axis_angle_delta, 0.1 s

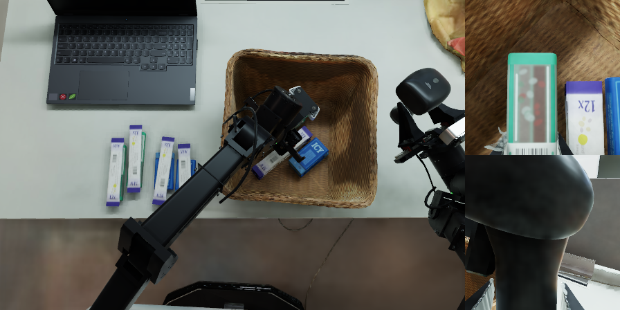R 496 -295 224, 81 57 17, 58 -82 0, 46. L 485 -75 60, 38 -34 -86, -74 -67 -6, 33. Camera 214 24 914, 23 1 -97, 6 -100 0

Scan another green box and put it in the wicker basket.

right rotation: 0.50 0.85 0.18 0.1; gripper: 0.1
left position: 0.2 0.2 -1.9; rotation: 0.86 0.14 0.49 1.3; gripper: 4.6
